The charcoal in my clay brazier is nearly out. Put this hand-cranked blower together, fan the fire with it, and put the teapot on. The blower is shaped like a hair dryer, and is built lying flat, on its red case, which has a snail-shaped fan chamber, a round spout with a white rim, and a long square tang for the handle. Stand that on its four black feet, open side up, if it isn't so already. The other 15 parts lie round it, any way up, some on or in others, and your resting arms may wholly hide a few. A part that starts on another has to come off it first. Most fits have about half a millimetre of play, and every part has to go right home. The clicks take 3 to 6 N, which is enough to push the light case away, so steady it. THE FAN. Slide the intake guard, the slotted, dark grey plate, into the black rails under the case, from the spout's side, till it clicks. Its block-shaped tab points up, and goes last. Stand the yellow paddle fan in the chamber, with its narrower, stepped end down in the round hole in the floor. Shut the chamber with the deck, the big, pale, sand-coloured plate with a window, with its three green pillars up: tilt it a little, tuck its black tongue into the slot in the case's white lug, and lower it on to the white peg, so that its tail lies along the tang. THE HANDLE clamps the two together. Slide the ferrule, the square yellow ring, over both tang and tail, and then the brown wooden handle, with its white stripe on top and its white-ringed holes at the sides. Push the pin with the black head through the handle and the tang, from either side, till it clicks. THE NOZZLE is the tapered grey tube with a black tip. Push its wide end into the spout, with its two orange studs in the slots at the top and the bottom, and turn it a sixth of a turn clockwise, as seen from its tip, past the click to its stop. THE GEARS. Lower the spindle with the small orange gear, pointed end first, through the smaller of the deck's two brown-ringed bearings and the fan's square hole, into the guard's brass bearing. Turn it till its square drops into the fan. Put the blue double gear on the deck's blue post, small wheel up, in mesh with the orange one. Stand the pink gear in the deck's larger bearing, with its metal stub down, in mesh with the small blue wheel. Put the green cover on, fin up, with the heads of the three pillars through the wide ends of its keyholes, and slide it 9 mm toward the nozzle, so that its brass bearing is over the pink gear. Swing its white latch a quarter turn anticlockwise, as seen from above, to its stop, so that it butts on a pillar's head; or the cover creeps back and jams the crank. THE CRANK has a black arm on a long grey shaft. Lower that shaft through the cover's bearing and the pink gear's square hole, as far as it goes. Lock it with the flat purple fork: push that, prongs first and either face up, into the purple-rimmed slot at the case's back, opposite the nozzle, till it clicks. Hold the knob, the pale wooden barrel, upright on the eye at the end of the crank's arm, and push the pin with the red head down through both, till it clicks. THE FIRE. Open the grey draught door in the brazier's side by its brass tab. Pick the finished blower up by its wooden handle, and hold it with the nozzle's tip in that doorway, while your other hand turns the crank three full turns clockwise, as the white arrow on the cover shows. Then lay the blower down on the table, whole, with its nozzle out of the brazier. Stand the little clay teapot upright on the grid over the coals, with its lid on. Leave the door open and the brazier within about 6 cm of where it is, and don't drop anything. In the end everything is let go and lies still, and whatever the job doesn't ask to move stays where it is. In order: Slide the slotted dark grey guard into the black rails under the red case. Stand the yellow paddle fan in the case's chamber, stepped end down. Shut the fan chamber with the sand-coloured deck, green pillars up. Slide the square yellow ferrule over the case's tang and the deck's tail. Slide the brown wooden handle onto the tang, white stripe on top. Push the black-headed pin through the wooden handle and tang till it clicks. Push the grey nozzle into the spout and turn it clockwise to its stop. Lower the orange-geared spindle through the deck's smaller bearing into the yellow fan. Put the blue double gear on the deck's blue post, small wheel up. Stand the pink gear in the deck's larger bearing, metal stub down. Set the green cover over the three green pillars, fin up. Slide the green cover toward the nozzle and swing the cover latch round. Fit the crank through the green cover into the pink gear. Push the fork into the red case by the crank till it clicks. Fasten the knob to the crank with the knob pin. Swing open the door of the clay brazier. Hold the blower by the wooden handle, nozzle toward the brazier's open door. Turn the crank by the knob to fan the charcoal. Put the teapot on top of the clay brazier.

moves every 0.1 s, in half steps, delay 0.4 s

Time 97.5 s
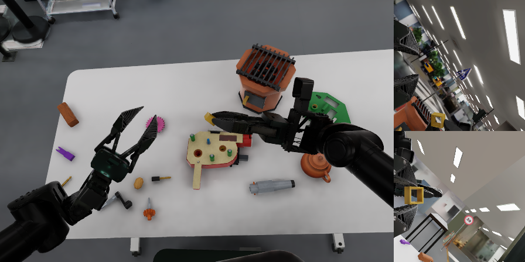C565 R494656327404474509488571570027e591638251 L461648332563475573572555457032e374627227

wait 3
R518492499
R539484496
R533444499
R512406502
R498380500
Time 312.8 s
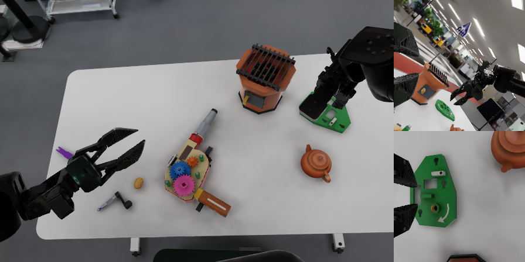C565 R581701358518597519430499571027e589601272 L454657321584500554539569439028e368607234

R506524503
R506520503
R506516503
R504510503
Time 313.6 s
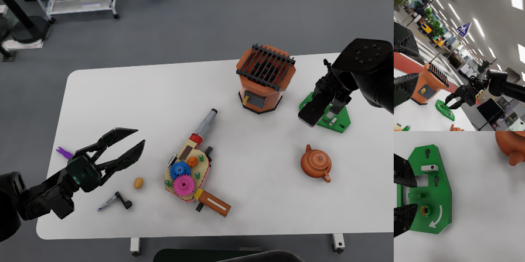C565 R582711360518597519429499570027e583607274 L454657321584500554539569439028e368607234

hold
R502500500500500500473
R500500500500500500473
R502500500500500500480
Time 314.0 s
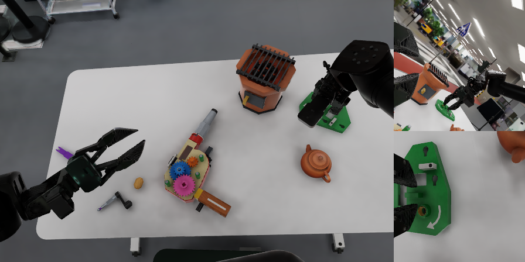C565 R582713360518597519429499570027e581609274 L454657321584500554539569439028e368607234

R500500500500500500493
R500500500500500500493
R500500500500500500493
hold
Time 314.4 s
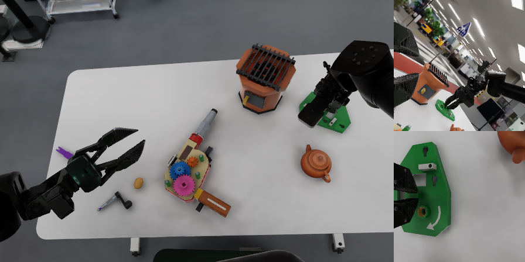C565 R583713360518597519429499570008e582608274 L454657321584500554539569439028e368607234

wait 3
R496466497500494500493
R490434496498490502493
R484400498497478504493
R474388496497468506493
R471384493499464508493
R469384493499466508493
R459388490499466506493
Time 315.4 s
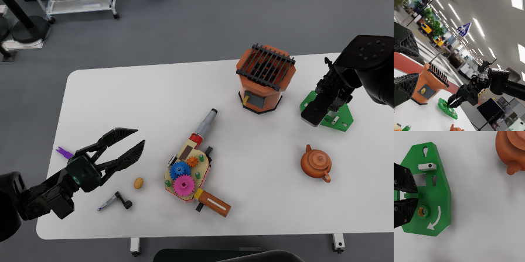C565 R580703358515597518423501564008e586602273 L454657321584500554539569439028e368607234

R450392486499464506493
R433410475499464506493
R424424470499466504493
R422446466497468504493
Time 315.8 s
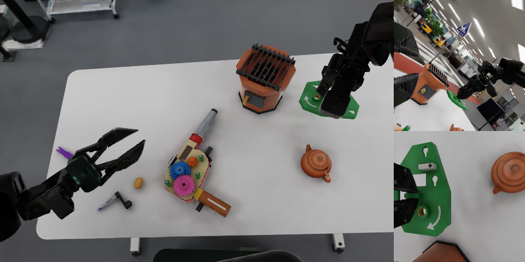C565 R574682355507598518409498542008e592591271 L454657321584500554539569439028e368607234

R432460471499472504493
R436470472499476504493
R432474471499476504493
R430478471502476502493
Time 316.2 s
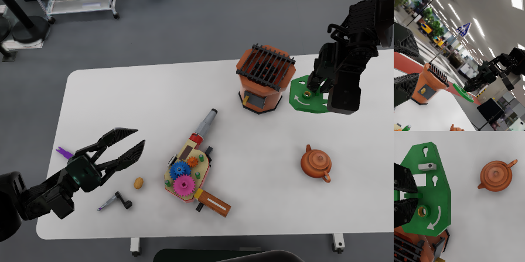C565 R560668348499599516402496519008e592583270 L454657321584500554539569439028e368607234

R430482471502476502493
R430486469502474502493
R428488469502474502493
R428488469500476502493
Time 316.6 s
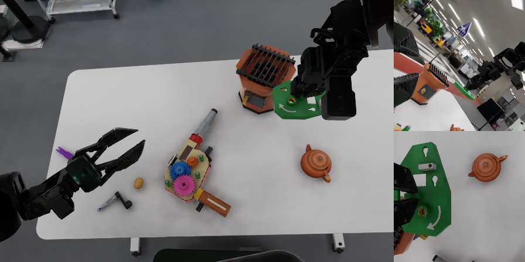C565 R549664343495599515400494505008e592580270 L454657321584500554539569439028e368607234

R428490469502476502493
R428492469502476502493
R428494469502476502493
R428496469502476502493
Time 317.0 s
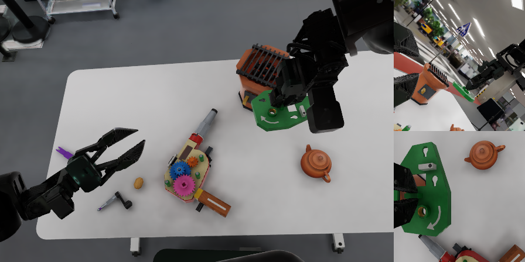C565 R534663336491599514401493486008e589579272 L454657321584500554539569439028e368607234

R430498467502476502493
R431500465502474502493
R428502467502476500493
R428502467504476501493
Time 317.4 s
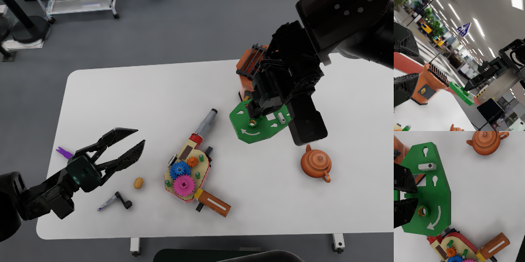C565 R520662330488598513405493470008e585578274 L454657321584500554539569439028e368607234

R428504467504476503493
R430506467504478503493
R430508467504478501493
R431510465504476501493
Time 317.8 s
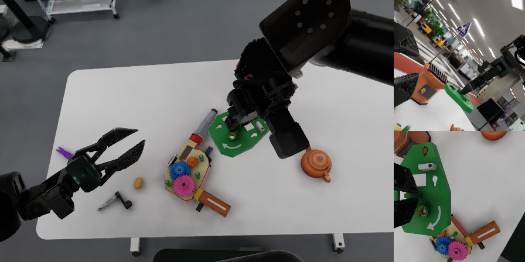C565 R506663323486598513411493454008e579578277 L454657321584500554539569439028e368607234

R432516467504476501493
R434522468504478501493
R434526468504478501493
R442536471504478501493
